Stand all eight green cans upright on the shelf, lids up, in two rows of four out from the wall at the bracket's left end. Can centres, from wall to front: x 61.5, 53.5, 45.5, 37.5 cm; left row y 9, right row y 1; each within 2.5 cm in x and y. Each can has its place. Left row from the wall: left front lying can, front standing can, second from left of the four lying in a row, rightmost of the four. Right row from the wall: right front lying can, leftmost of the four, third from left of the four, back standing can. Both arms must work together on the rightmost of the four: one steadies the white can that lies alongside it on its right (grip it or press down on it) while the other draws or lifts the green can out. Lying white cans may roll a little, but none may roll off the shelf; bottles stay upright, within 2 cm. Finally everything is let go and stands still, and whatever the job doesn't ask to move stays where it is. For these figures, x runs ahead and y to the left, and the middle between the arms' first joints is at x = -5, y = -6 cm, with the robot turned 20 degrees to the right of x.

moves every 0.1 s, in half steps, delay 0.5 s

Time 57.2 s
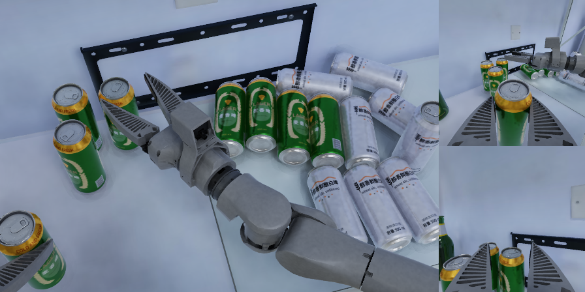C554 R457656393432500573573503568082e581647277 L429660326540540583591498458070e425603178

R502498504
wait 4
R502498502e502498504
R505498510496502500500e505494510
R510498519492504503500e506488518
R512500525488506503500e508482525
R519500534484508503500e511476533
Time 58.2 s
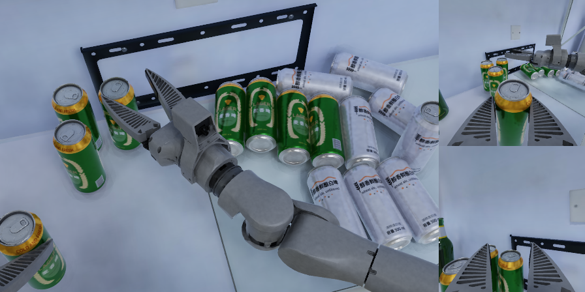C554 R458655394432500574574503568082e582646277 L429660326540540583591498458070e425603178

R524502540482510502500e514470541
R528506544480512500500e516464545
R532510543476514498500e516458549
R538516539474514496500e519454551
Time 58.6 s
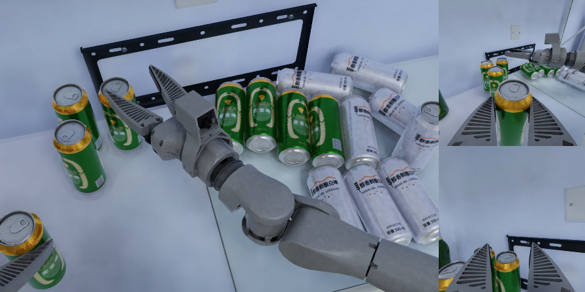C554 R460655398435503576576509565082e583644281 L429660326540540583591498458070e425603178

R543522534473514494500e521448550
R551528530471516493500e520444548
R556530523471518491500e520440546
R561534513471516489500e520438544
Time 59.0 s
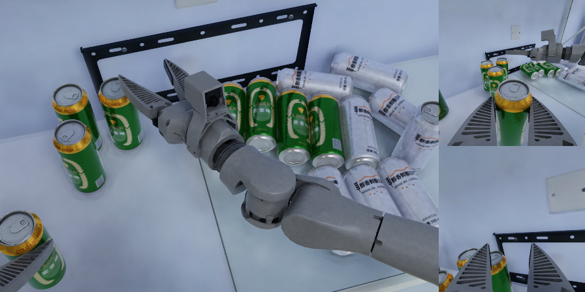C554 R466658406442515580581520555082e585637288 L429660326540540583591498458070e425603178

R567532506471516487500e520438540
R570530500471516485500e519438536
R569528490472514484500e517440531
R569524484476514484500e518444524
